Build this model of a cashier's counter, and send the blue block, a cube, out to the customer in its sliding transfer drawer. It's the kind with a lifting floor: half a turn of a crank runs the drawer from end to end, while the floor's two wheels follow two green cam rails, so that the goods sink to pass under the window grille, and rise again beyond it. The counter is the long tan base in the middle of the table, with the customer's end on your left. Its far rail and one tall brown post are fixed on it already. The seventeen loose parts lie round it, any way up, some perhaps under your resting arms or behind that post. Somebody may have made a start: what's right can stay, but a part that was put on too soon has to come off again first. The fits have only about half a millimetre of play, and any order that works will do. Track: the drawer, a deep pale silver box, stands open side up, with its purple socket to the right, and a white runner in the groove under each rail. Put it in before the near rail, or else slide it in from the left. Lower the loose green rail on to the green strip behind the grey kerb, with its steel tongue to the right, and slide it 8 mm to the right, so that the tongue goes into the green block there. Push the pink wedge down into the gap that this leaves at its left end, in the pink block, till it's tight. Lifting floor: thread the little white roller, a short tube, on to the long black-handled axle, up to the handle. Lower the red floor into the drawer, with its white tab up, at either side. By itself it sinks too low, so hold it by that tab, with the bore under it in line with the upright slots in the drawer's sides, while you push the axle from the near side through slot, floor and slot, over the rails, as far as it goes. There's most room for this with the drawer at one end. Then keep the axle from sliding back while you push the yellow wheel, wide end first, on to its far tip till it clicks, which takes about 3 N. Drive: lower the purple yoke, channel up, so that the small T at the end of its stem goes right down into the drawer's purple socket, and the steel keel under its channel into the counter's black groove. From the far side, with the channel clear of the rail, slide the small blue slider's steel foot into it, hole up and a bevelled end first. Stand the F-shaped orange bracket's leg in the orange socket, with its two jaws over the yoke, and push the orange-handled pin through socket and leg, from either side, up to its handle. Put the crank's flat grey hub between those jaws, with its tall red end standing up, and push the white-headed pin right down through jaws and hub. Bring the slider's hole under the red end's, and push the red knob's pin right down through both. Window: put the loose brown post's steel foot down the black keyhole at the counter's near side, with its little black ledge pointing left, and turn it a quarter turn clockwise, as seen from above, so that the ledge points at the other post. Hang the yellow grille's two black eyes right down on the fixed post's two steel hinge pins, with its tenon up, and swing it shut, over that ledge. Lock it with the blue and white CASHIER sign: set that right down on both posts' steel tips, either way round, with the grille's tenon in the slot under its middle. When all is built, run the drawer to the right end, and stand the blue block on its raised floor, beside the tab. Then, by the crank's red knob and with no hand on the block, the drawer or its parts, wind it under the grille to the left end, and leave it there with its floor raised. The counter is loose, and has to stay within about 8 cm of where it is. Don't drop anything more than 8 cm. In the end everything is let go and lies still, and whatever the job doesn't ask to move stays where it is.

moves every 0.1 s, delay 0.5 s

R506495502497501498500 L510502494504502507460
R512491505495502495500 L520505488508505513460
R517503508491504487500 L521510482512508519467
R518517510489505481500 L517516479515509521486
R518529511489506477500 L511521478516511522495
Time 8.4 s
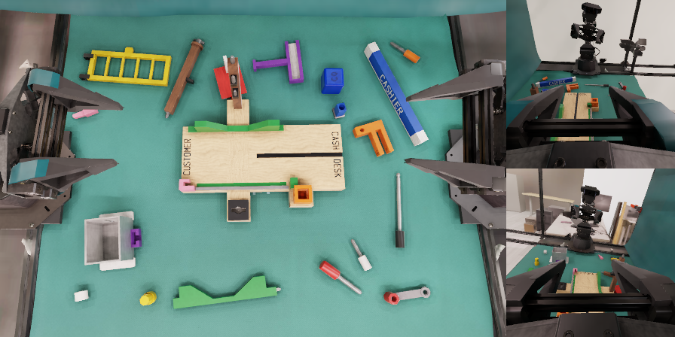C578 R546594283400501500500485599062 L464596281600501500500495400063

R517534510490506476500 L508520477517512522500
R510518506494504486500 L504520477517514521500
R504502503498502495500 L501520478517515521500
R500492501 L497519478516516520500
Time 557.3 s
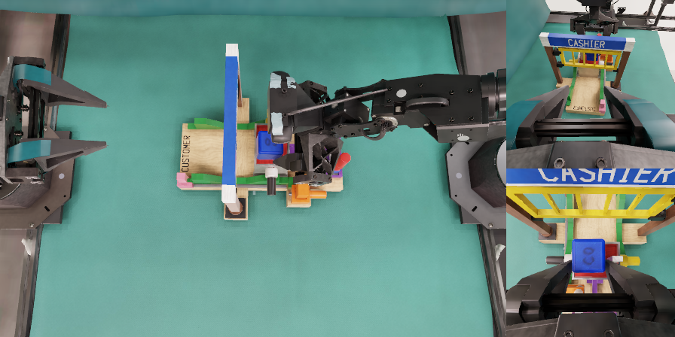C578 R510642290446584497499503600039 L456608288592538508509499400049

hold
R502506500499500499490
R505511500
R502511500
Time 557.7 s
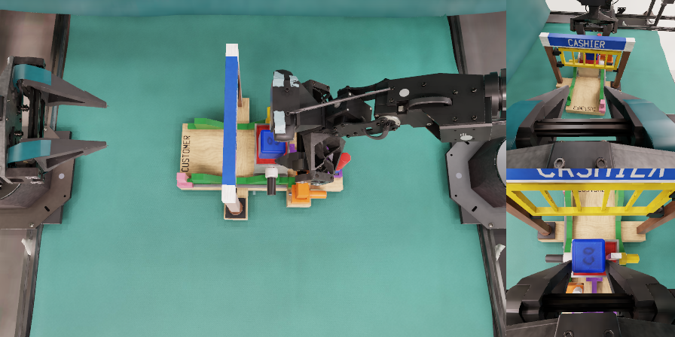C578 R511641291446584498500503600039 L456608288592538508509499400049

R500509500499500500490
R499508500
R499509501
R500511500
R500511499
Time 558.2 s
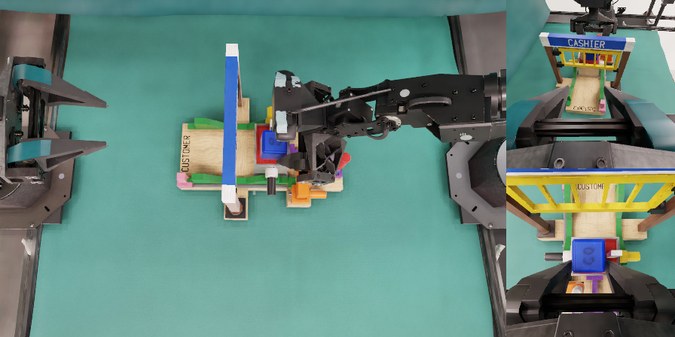C578 R511643291446584497501504600039 L456608288592538508509499400049

R500510500
R499508500500499499490
R499506500
R500507500
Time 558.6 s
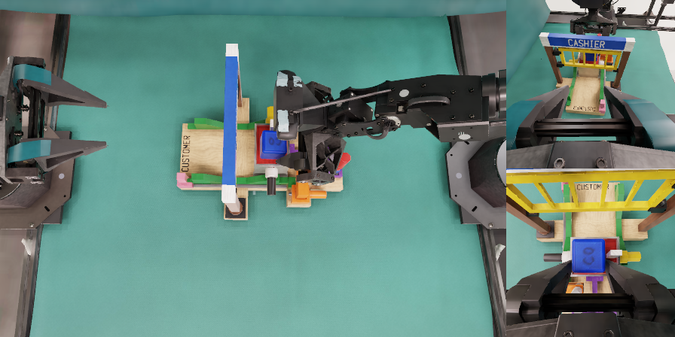C578 R511644291444583497501505600039 L456608288592538508509499400049

R500506500
R500506499
R500505500
R500503500
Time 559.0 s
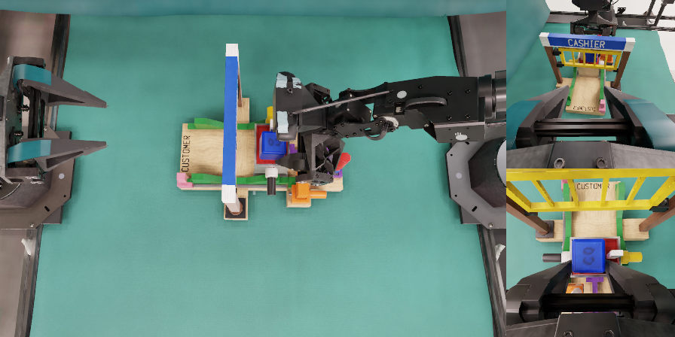C578 R511645291444583497501505600039 L456608288592538508509499400049

hold
hold
hold
hold
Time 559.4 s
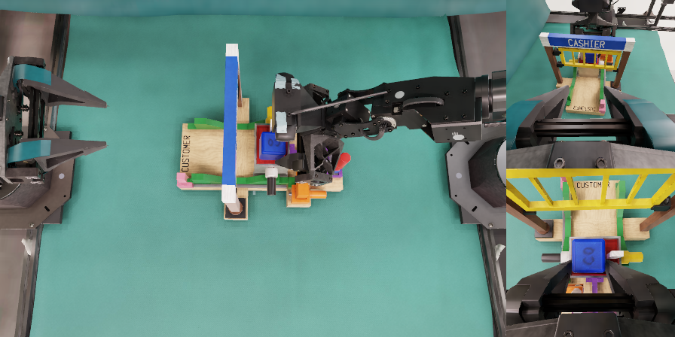C578 R511646291445583496501505600039 L456608288592538508509499400049

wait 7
R500501499500500500514
R500501499501500500507
R501495499501500501505
R502491498500500502500
R505486498
R508482499
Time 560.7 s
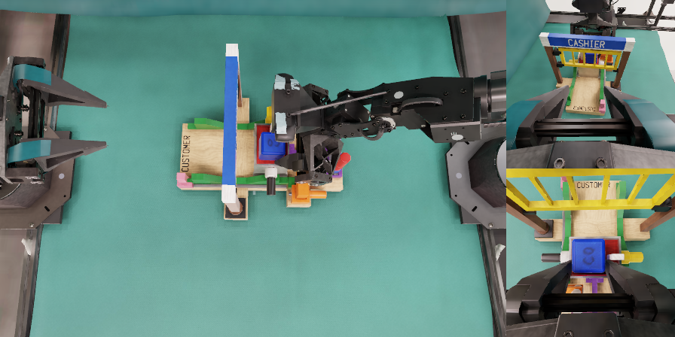C578 R511646291445583496501505600039 L456608288592538508509499400049

R509474499500500503500
R510470500501500504500
R521459499501499503500
R530450499502497501500
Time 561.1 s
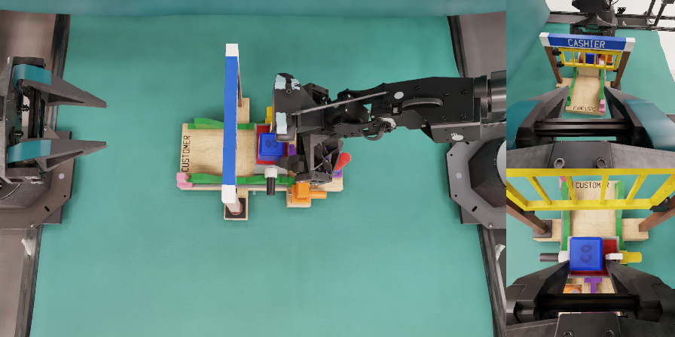C578 R511645291444583497501504600046 L456608288592538508509499400049

R548462494503490490500
R562481489505485480500
R563497488505482476500
R557503490505483475500
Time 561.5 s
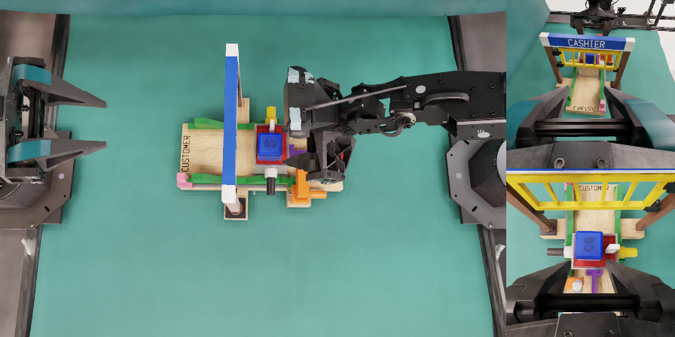C578 R515639291443582497500504600046 L456608288592538508509499400049

R535503493502489484500
R516501495501495493500
R504497497
R502497498
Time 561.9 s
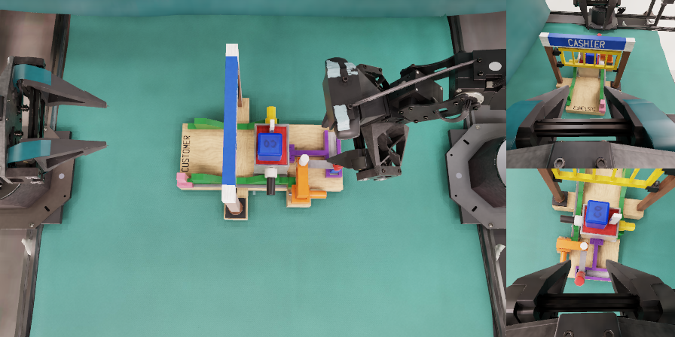C578 R532629288457590494487501599046 L456608288592538508509499400049

R501497497
R501497497
R501498498
R501499498
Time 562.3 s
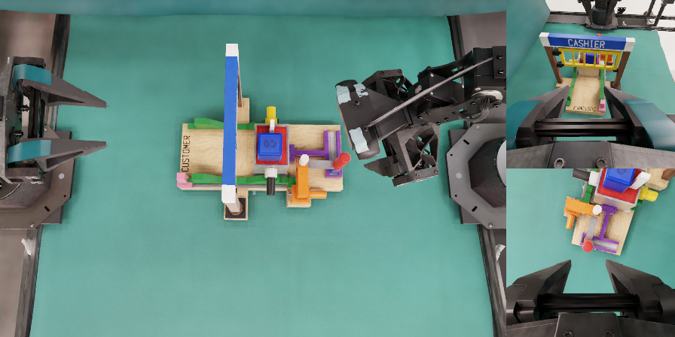C578 R543631287475597493476501597046 L456608288592538508509499400049

hold
hold
hold
hold
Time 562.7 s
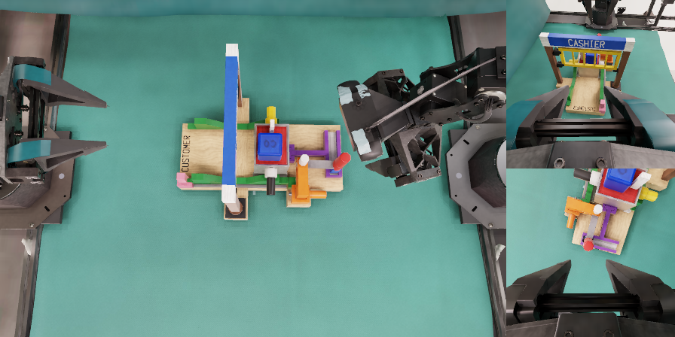C578 R543631286475597493476501597046 L456608288592538508509499400049

R498514500499500497484
R496529499499501494484
R494530499499501495491
R493524498
R494518499
R495516499
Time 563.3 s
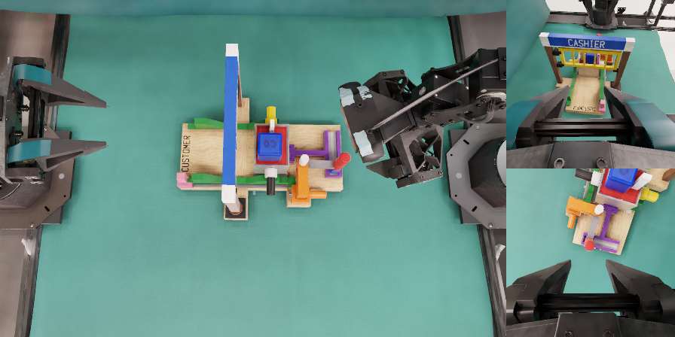C578 R543631286475597493475501597042 L456608288592538508509499400049

R494513499500501501500
R494510498
R494507498500500502500
R496505499
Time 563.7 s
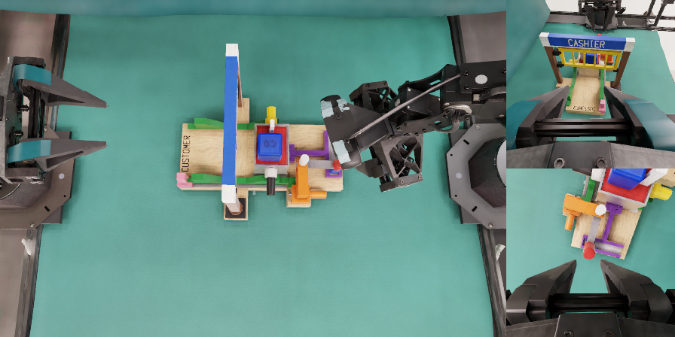C578 R541639286479597492476502597030 L456608288592538508509499400049

R498504500
R500503500
R500503500
R500503500
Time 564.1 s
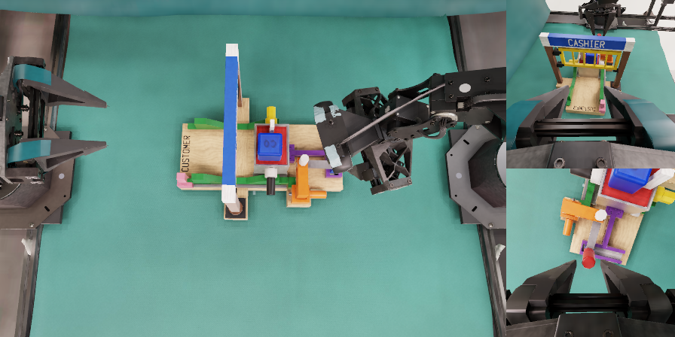C578 R539643285477597493476502597030 L456608288592538508509499400049

R500502500
hold
hold
hold
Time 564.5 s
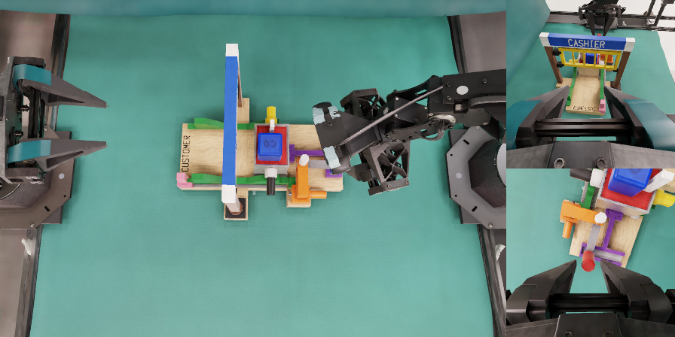C578 R539643285476597493476502597030 L456608288592538508509499400049

hold
R500500500500500500470
R500500500500500500470
R500500500500500500482
R500500500500500500482
R500500500500500500482
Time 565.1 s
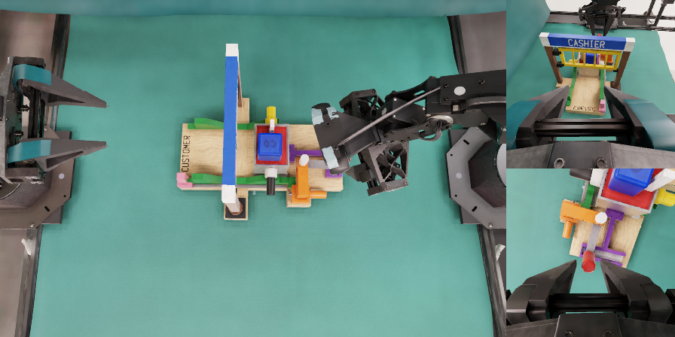C578 R539644285477597492476502597030 L456608288592538508509499400049

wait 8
R500500502
R500500505
R500500506
R499500507
R499500509
R498500511
R497500513
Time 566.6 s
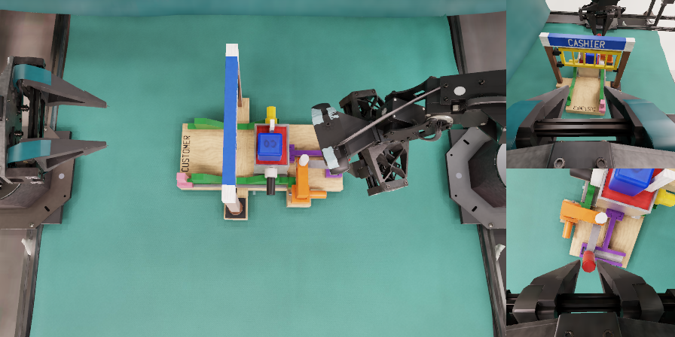C578 R538644285477597492476502597019 L456608288592538508509499400049

R496500515
R494500517
R493500521
R492500523501503500490
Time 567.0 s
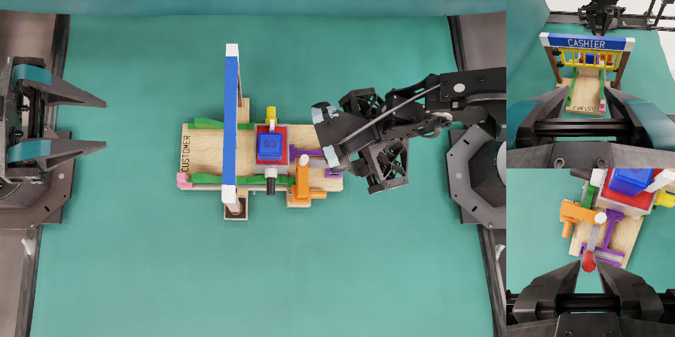C578 R538644286477597491475502597019 L456608288592538508509499400049

R490500521
R487499521
R485500521
R482499520
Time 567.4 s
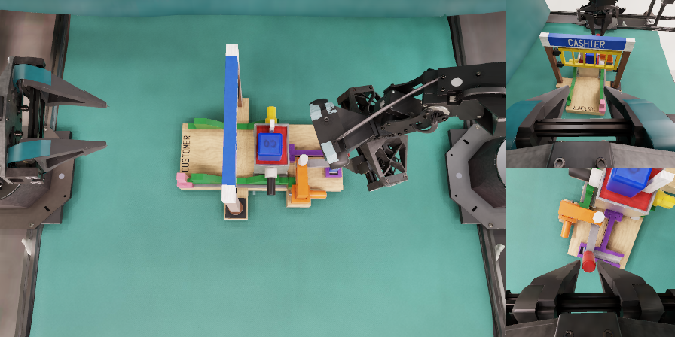C578 R538644287477597490474503597019 L456608288592538508509499400049

R482499518
R480499515
R479499514
R477498513
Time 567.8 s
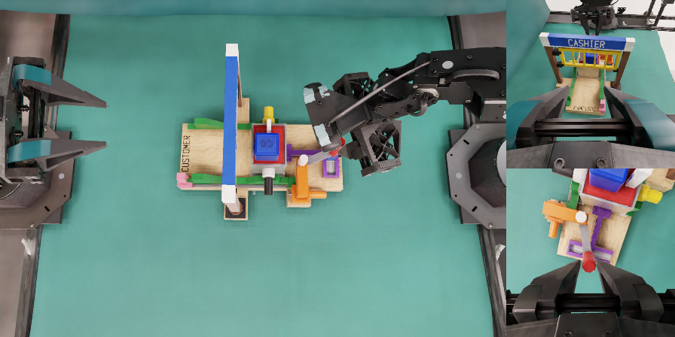C578 R536644293478597491476503597019 L456608288592538508509499400049

R476498512
R476499509500500502490
R476499507
R475498505
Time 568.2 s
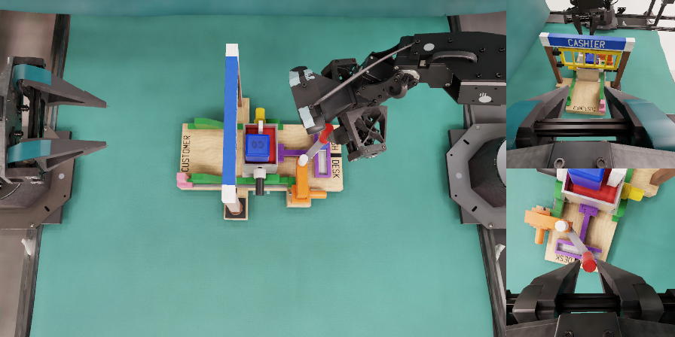C578 R532644298478597492476503597019 L456608288592538508509499400049

R474498503
R474498501
R474498499
R476498496
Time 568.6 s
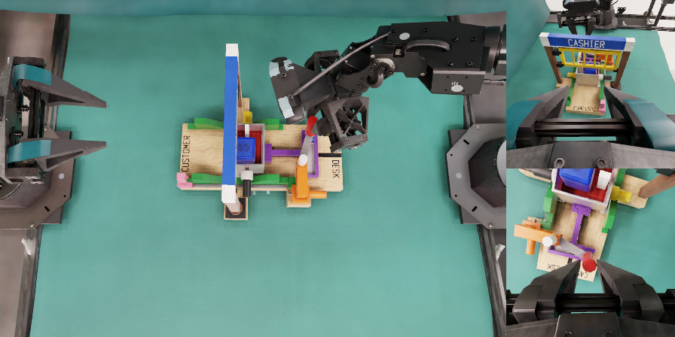C578 R525644301477597492476502597019 L456608288592538508509499400049

R476498494
R476497491
R475497487501501503490
R500500500500500500490
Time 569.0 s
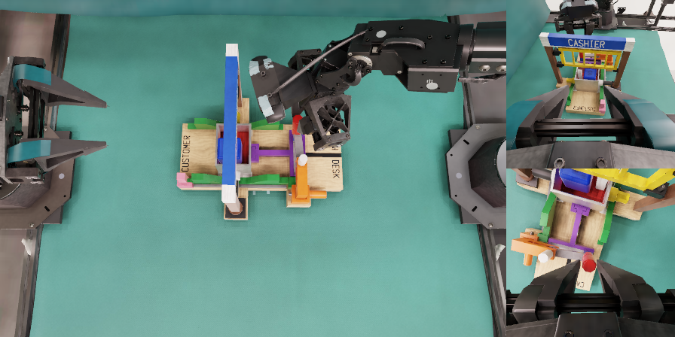C578 R519644302478597492475503597019 L456608288592538508509499400049

R500500500500500500490
R504501503
R503501503
R503501502
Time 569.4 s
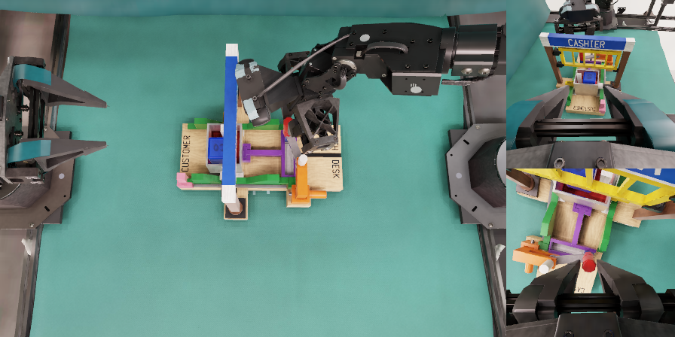C578 R516644301479597492476503597019 L456608288592538508509499400049

R503501503
R503501503
R502501502
R502501502
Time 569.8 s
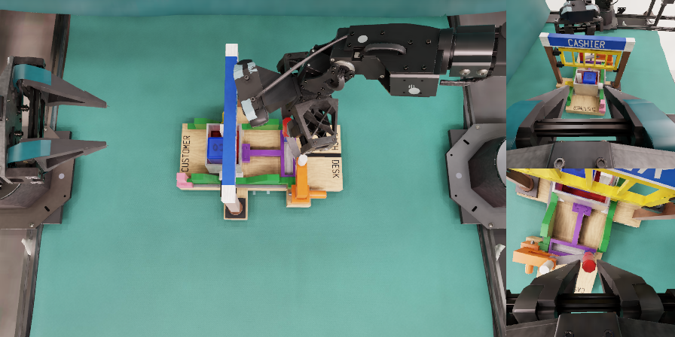C578 R515644301479597492476503597019 L456608288592538508509499400049

R502501502
R502501502
R503501502
R503501502
R502501502
R502501502
R502501502
R502501502
R502501502
R502501502
R502501502
R502501502
R502500502
R503501502
R500500502
R496499502
R495499501
R494499500
R492498499
R491499498
R490499497
R489498497
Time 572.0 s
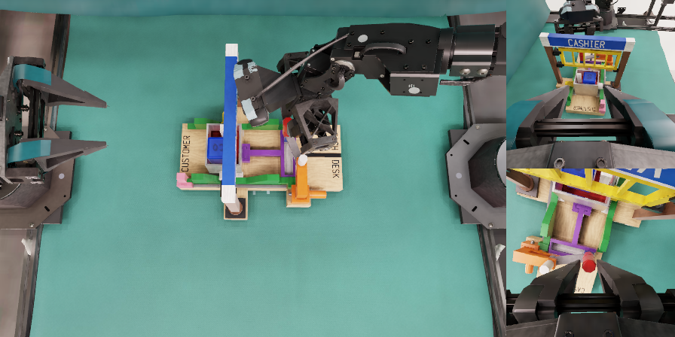C578 R515644301479598492476503597019 L456608288592538508509499400049

R487498495
R486498494
R484497493500500503490
R483498493500500504490
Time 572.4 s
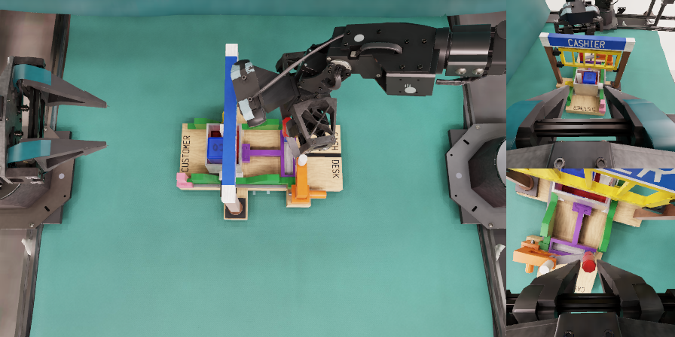C578 R515644301481598492476503597019 L456608288592538508509499400049

R483498491500500504490
R484498489500500504490
R484498490500500504490
R484498490500499504490
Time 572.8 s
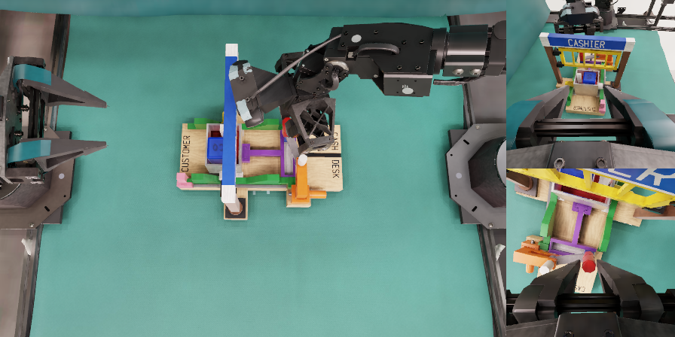C578 R515644301482598492477503597019 L456608288592538508509499400049

R484497490500499504490
R485498490499499504490
R486498490499499504490
R486498489499499504490
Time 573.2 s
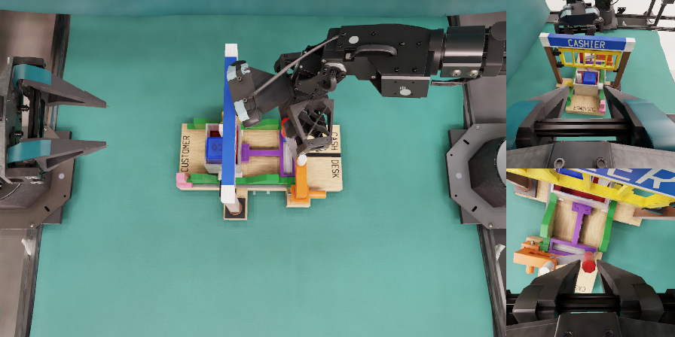C578 R515644301483598493478503597019 L456608288592538508509499400049

R486498490499499504490
R486498490499499504490
R485498489499499504490
R486498490499499504490
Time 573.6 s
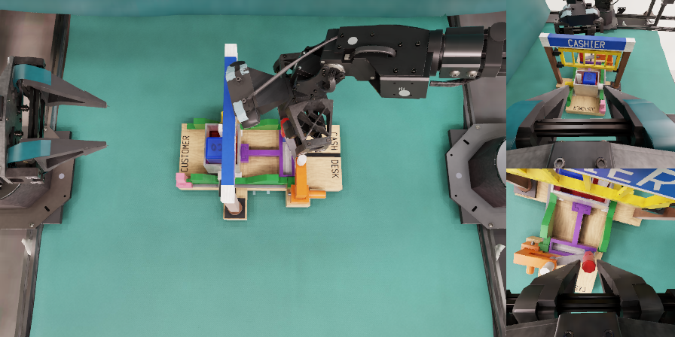C578 R514644301483598493478503597019 L456608288592538508509499400049

R486499490499499504490
R486498490499499504490
R486498490499499504490
R486498490499499504490
R486498490499499504490
R490499493499499503490
R494499495
R496500497499500502490
R499501499499500501490
R504501501500501500490
R508501502
R510501502
R511501502
R512500503500501500490
R513500504500501500490
R512499503499500501490
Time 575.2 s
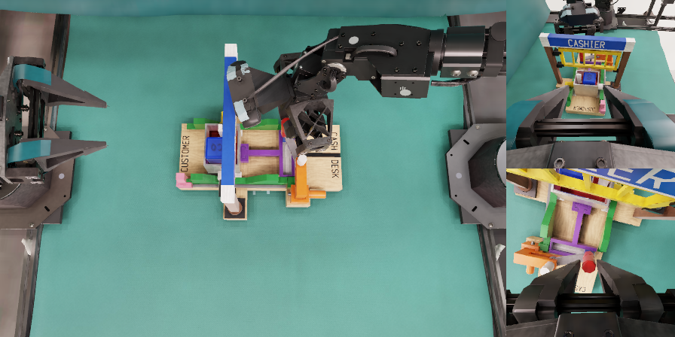C578 R515644301482598493478503597019 L456608288592538508509499400049

R512500503
R509498503500500502490
R506498504
R505499504
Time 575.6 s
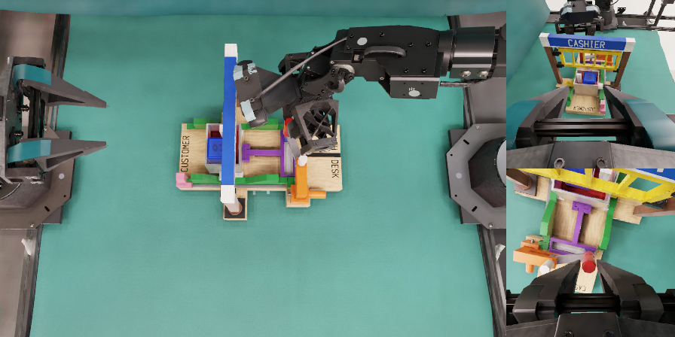C578 R516644301480598493478502598019 L456608288592538508509499400049

R504499504
R504499503
R504499503
R504498503
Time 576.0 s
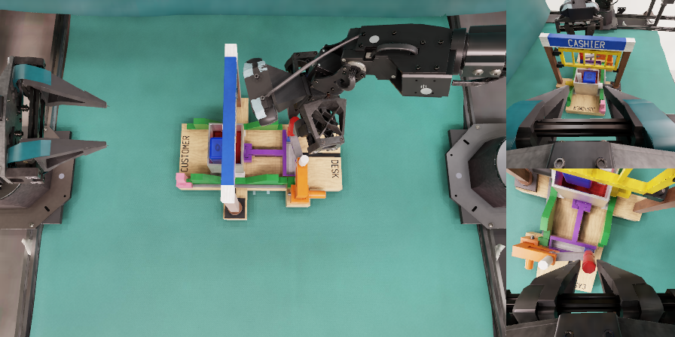C578 R518644301478597493477502597018 L456608288592538508509499400049

R505499503
R504499503
R503499503
R502498502
R501500502
hold
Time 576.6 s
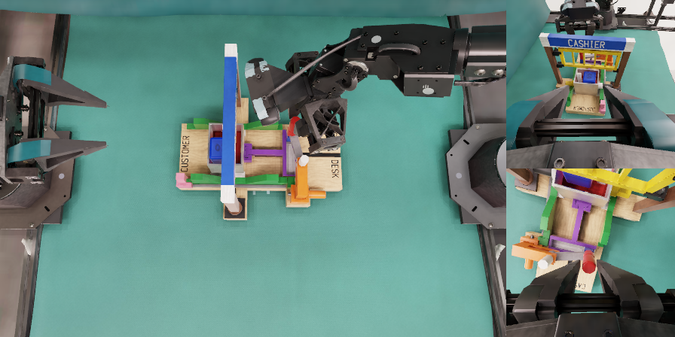C578 R518644301478597493477502597018 L456608288592538508509499400049

hold
hold
hold
hold
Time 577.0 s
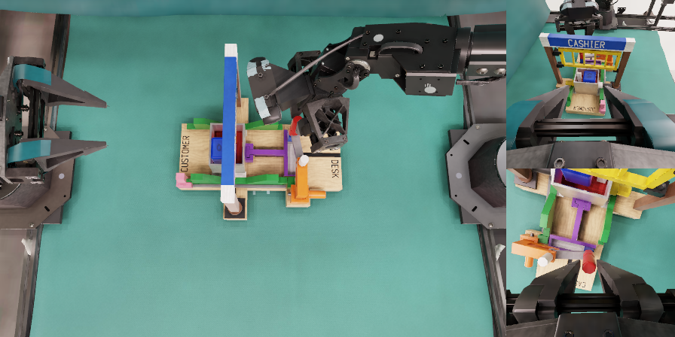C578 R519644301478597493478502597018 L456608288592538508509499400049

hold
R499498501
hold
R499500501500500502490
R498502501500500503490
R495501499500500504490
R492500496499500505490
R489500496500500506490
R489501495500500506490
R488500494500500507490
R488500492500499507490
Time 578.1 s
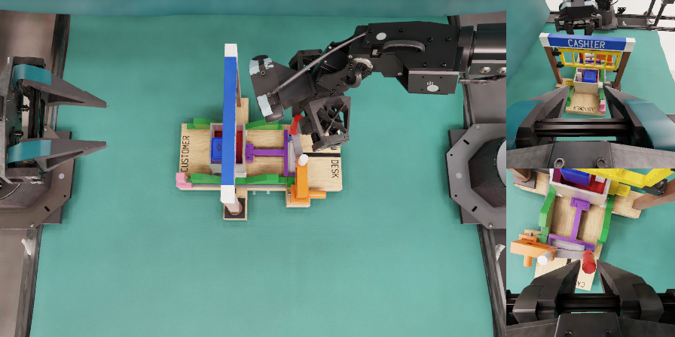C578 R519644302477597493477502597018 L456608288592538508509499400049

R487500493500499506490
R488500492500499506490
R484499492500499507490
R482498491501499508490
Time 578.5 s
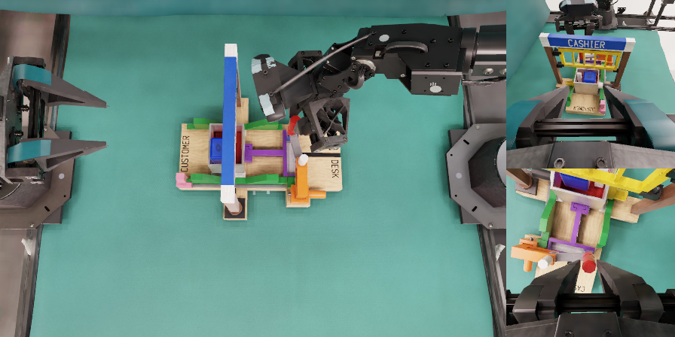C578 R518644302472596493478501598018 L456608288592538508509499400049

R481497490500499507490
R482498489500499505490
R486498489500499503490
R486497488500499503490
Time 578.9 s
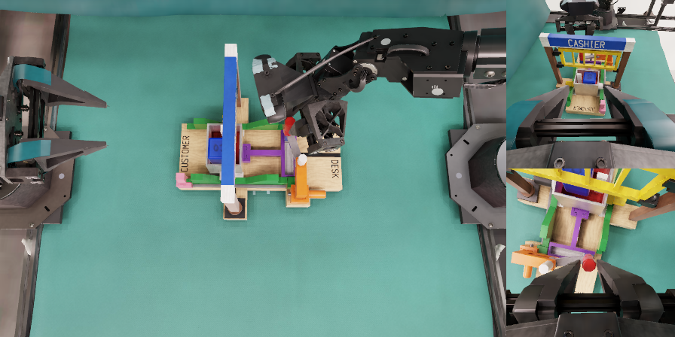C578 R516644301467594493479500598018 L456608288592538508509499400049

R486497488500499503490
R487498488500498503490
R487498488500498503490
R487498488500498503490
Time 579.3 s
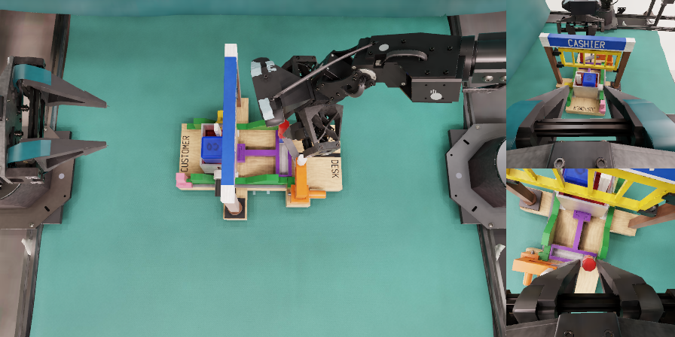C578 R513644300463593493478499598018 L456608288592538508509499400049

R487498489500498503490
R488498489500498503490
R488498489500498503490
R488498489499498503490
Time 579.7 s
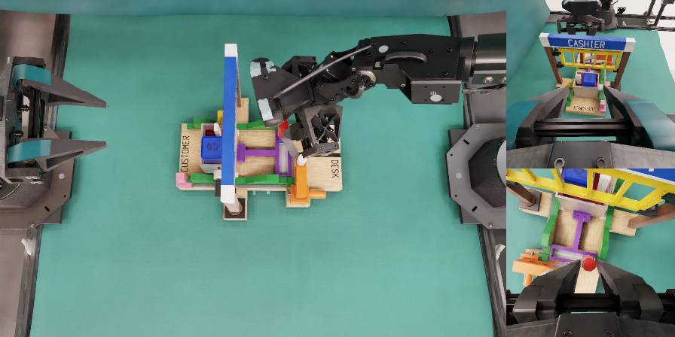C578 R513644300463593494479498598018 L456608288592538508509499400049

R488498489499498503490
R488498489499498503490
R490497490500498502490
R490498489
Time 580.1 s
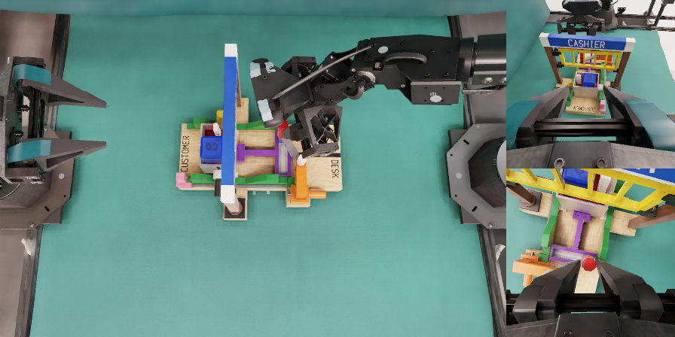C578 R513644300463593494479498598018 L456608288592538508509499400049

R490497490
R490498490500498502490
R490497490500498503490
R491498490499498502490
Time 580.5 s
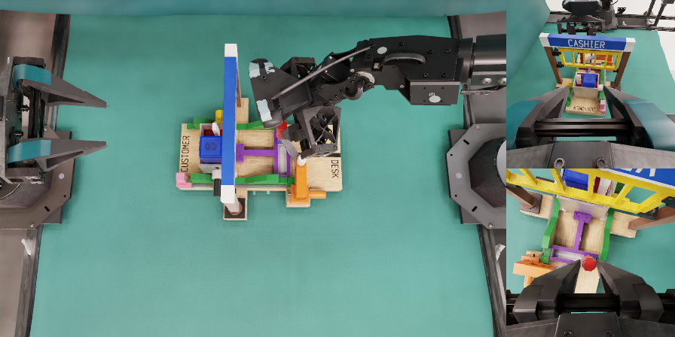C578 R512644299462592494479498598018 L456608288592538508509499400049

R491498490499498502490
R491498490
R490498490500498503490
R490498490500498503490
R495500495498499502490
R502503501496501502490
R501503500495501503490
R499503496495501503490
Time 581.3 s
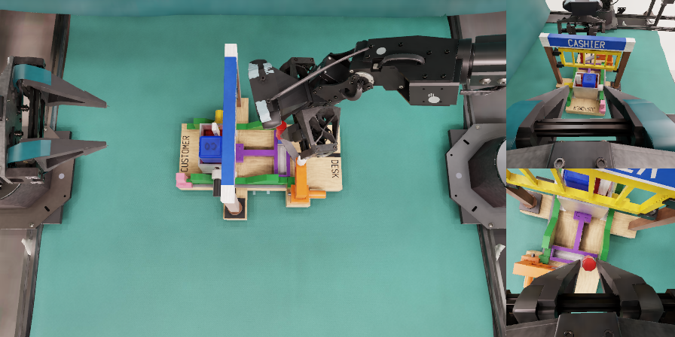C578 R512644299463592494479498598018 L456608288592538508509499400049

R497502493495500504490
R497502493494501504490
R496503491495501504490
R494502489496500505490
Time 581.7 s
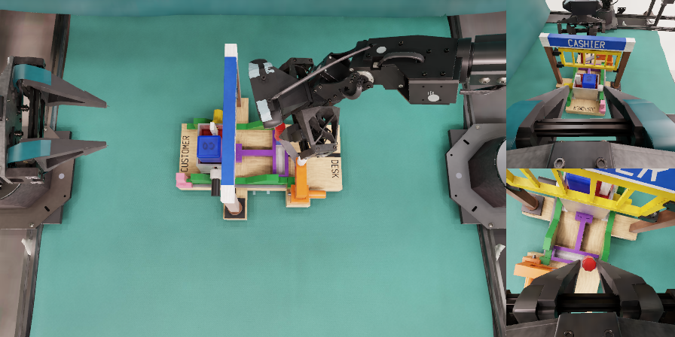C578 R512644299460591492478500598018 L456608288592538508509499400049

R493502486497500505490
R492502485497500505490
R491502484497499505490
R491502482497499505490
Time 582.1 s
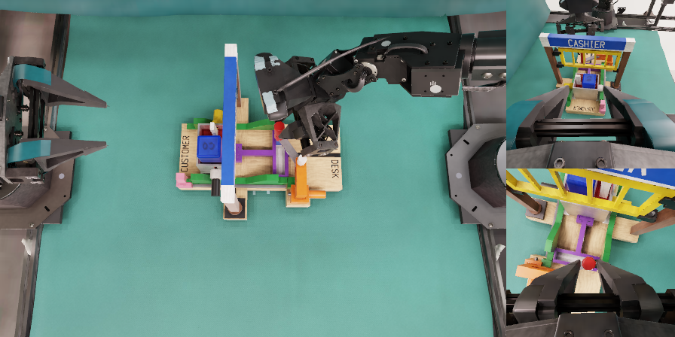C578 R511644299456589487479503598018 L456608288592538508509499400049

R490501481497499506490
R490502479497499506490
R490503478497499505490
R490501476498498505490
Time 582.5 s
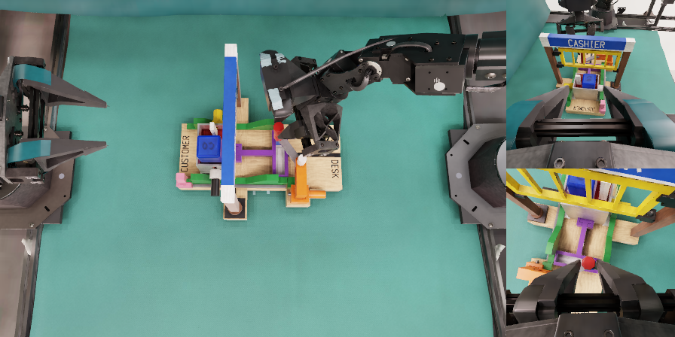C578 R511644299452587486480504598018 L456608288592538508509499400049

R491502475498498505490
R491502474497497506490
R488500473497497506490
R488498474497497506490
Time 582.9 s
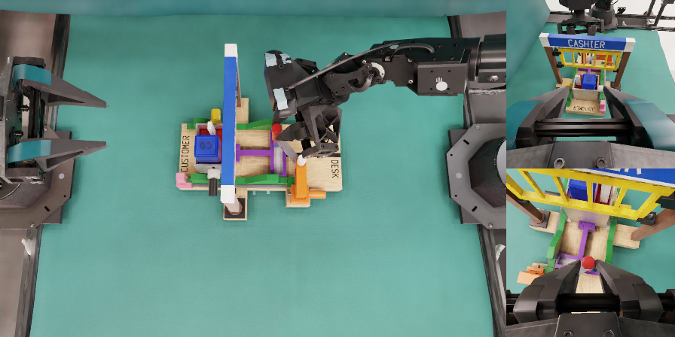C578 R510644298447584486481505598018 L456608288592538508509499400049

R492499482498498504490
R497500490
R499501492
R500501493
